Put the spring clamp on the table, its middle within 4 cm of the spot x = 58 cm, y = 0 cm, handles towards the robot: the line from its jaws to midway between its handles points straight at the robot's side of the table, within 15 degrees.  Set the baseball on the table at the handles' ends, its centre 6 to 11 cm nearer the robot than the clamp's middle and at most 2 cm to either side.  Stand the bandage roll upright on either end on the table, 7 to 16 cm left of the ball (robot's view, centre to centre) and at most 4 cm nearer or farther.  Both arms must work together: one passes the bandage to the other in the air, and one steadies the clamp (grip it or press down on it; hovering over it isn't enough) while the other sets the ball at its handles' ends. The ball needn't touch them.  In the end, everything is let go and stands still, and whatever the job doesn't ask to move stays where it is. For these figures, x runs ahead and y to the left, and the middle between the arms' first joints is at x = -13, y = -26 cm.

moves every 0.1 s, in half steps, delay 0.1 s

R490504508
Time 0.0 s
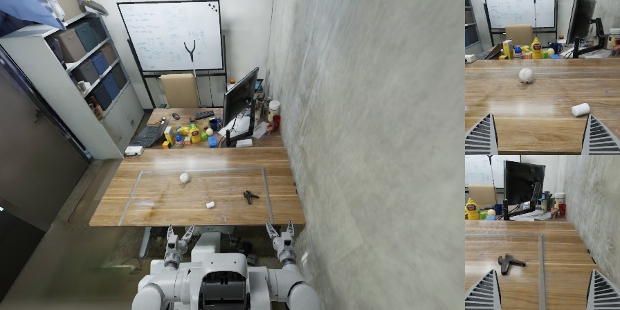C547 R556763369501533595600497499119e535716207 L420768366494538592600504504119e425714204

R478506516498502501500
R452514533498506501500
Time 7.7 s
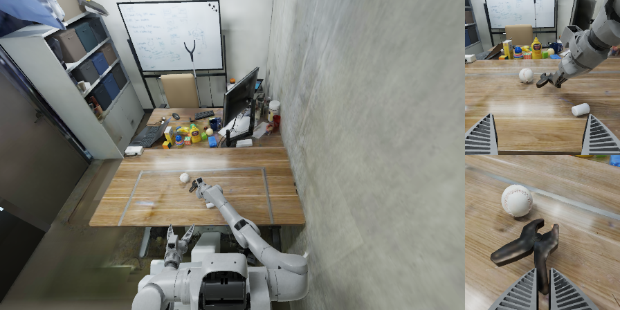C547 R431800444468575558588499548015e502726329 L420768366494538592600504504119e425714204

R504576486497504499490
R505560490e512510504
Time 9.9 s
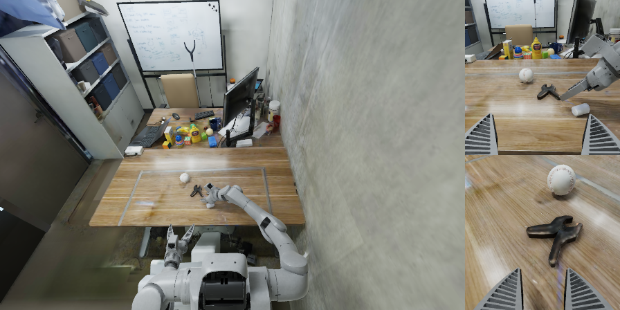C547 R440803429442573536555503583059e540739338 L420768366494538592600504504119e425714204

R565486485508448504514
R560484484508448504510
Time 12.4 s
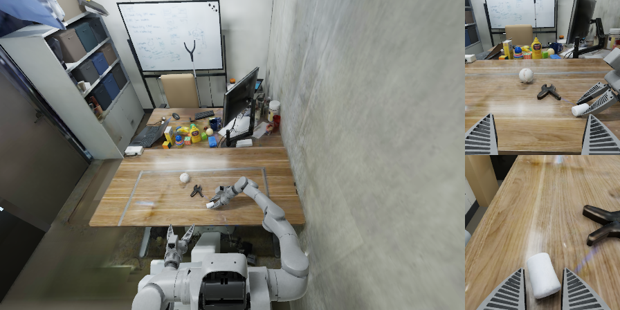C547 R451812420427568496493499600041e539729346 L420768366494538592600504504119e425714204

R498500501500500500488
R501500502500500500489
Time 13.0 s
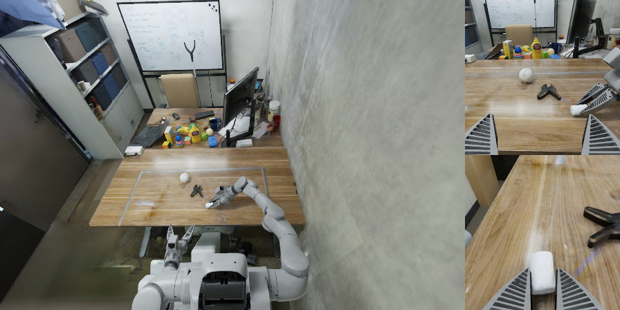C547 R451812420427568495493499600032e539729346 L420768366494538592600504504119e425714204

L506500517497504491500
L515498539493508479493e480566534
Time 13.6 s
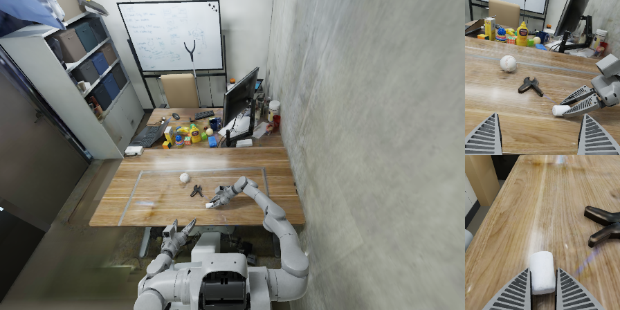C547 R451811419428569495493500600032e542729347 L424770377514547587597478496105e420736219

R499418511504516526490 L534486596489520453492
R512426504503522535490 L532482597489520453488e408556668
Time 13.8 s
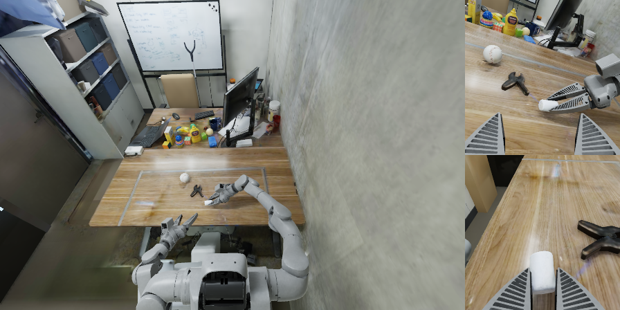C547 R449802421423564499496497600032e549731346 L428770385529548583592461491097e416750236

R511432503503526539490 L527486594487520454492e371500632
R511438501501528542490 L521496594482520453488e372478627
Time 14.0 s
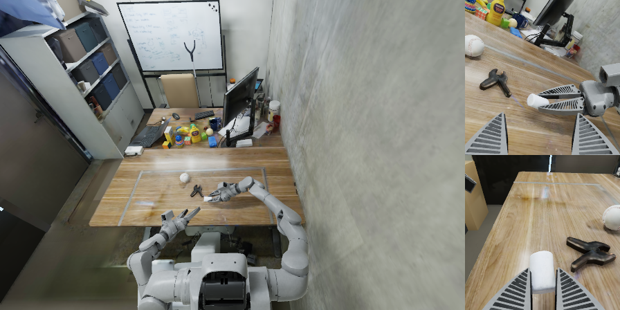C547 R450793422415553507505496600032e559735342 L433769393542545579583446487089e409755252

R508436497503528541490 L516498598481520449492e392472637
R505444496502524537490 L506494589486516458490
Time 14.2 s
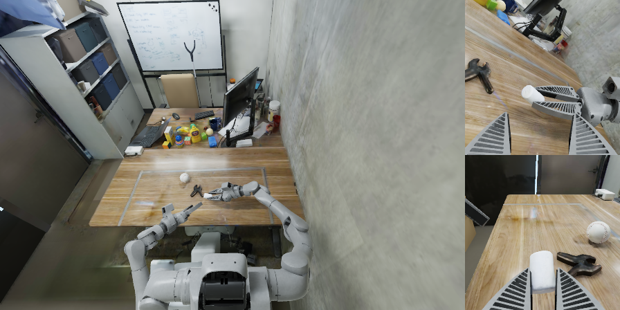C547 R450785424410540516516496599032e566739335 L436770401555542572571431485080e398753263

R504452492501520534490 L512492574488514464494
R503468495501514523490 L513490551492510475495
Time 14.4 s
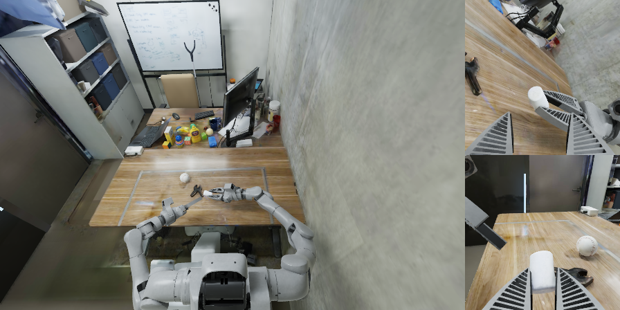C547 R451779424407528524525497597032e570743329 L437770409565537567560421485074e391750275

R501480496501508515490 L505490534497506484500e455462536
R499488498501504508490 L505492515499504492500e465470510
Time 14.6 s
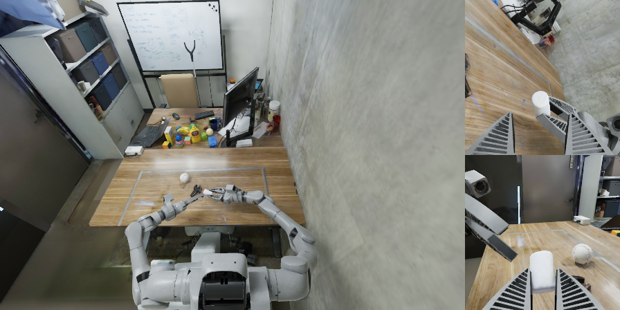C547 R451777424407522528529499596032e571746325 L439769414570533564553416485071e388748281

R500492500 L490502508
R498494501 L496498501
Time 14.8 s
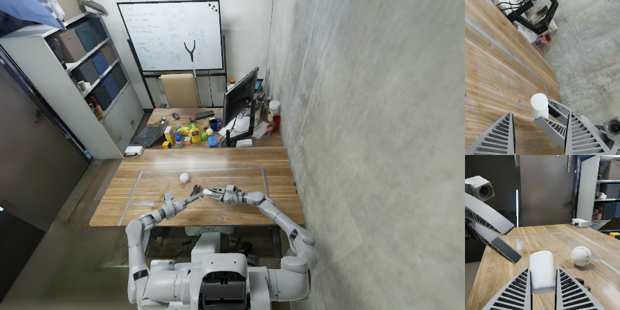C547 R451777423407520529530499596032e571746324 L439769415571532563551415485071e385745282

R498492501
R500494500
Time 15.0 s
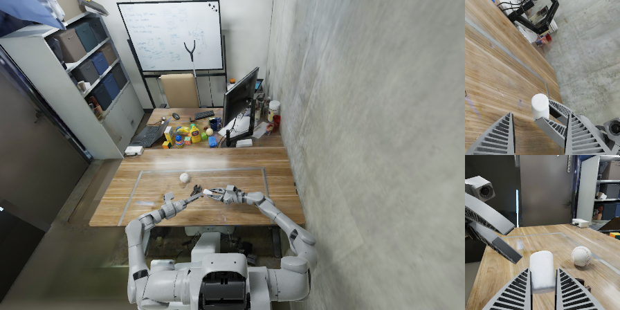C547 R451777423406520529530499596031e571747324 L439769415571532563551415485071e385745282

R500494500
R501496502
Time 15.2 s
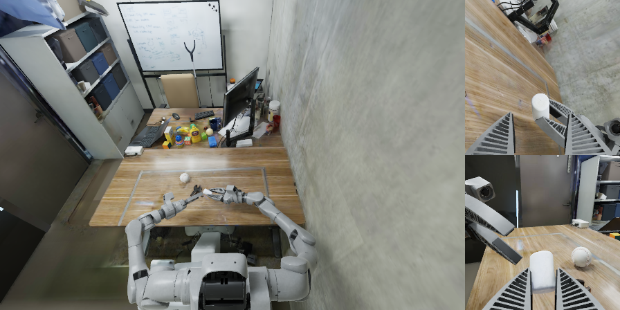C547 R451776423406520529530499595031e571747324 L439769415571532563551415485071e385745282

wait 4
L503502503
L508504506
L520508515
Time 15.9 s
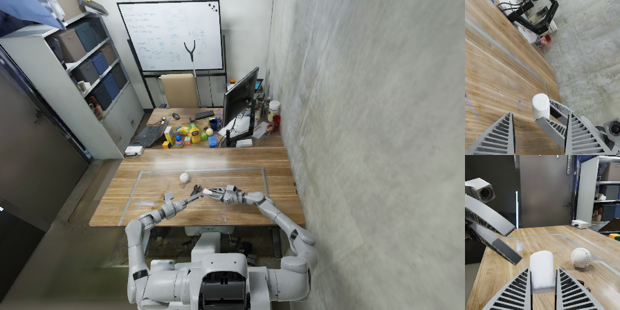C547 R451776423406519529530499595031e571747324 L439768415571531563551415485071e385745283

L527514525e482482508
L532520533500498500493e478478516
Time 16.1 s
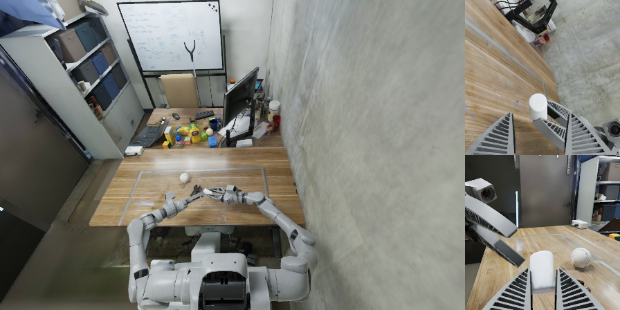C547 R451776423406519529530499595031e571747324 L442769417572531563550415485071e385745284

L527522537499496503493
L530520532499498503494
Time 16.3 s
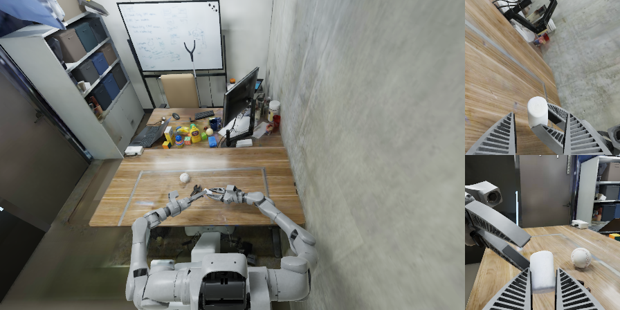C547 R451776423406519529530499595031e571747324 L445771420571531563550415485065e383743286

L530510532e500496525
L518510523e493490517
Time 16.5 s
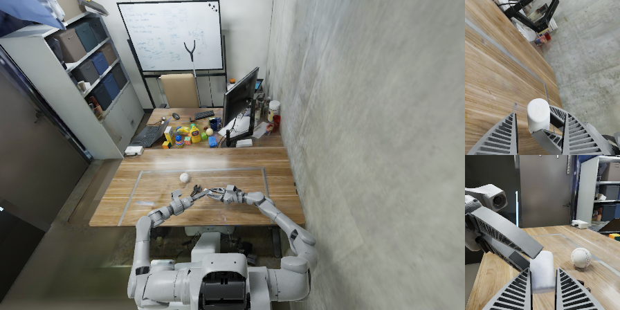C547 R451776423406519529530499595031e571747324 L449773423571531563550415486062e384744288

L507506515
L503502508
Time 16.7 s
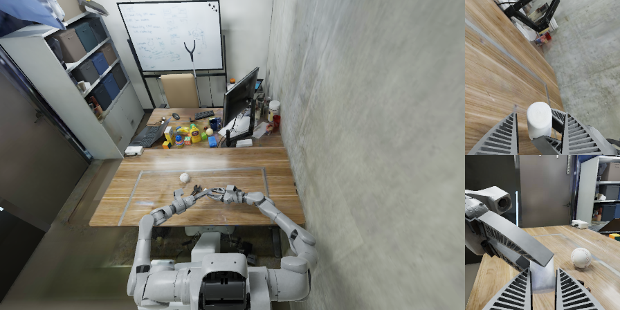C547 R451776423406519529530499595031e571747324 L451773425571531563551415486061e383743289

L501504504
L501504502500500500460
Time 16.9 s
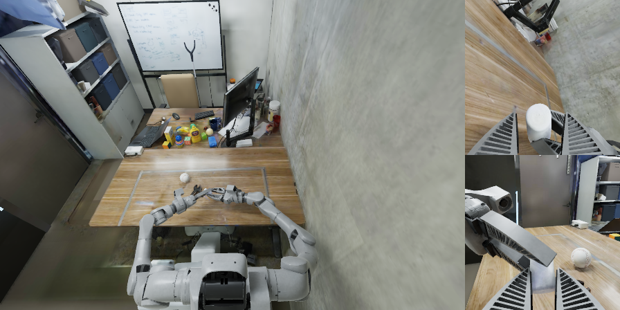C547 R451776423406519529530499595031e571747324 L451773425571531563550415485061e383743290

L500504500500500500460
L500504500500500500477
